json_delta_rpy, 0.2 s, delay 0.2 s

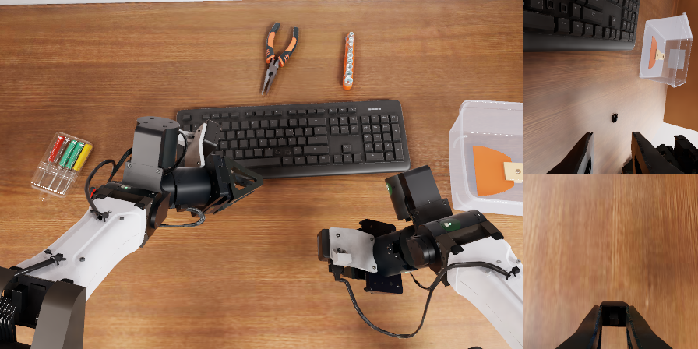R 183 -101 87, 0 56 -83, 100 -2 -1, 16. L 312 33 121, 20 -84 -50, 4 -50 86, 25. Camera 27 35 897, 36 -2 -93, -3 -100 1

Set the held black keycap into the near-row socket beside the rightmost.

{"right": {"position": {"x": 5.1, "y": 11.5, "z": 13.2}, "rotation": {"roll": 7.6, "pitch": -0.1, "yaw": -0.1}, "grip": 0.12}, "left": {"position": {"x": -18.9, "y": 5.3, "z": 9.8}, "rotation": {"roll": -6.7, "pitch": -0.2, "yaw": -1.4}, "grip": 0.28}}
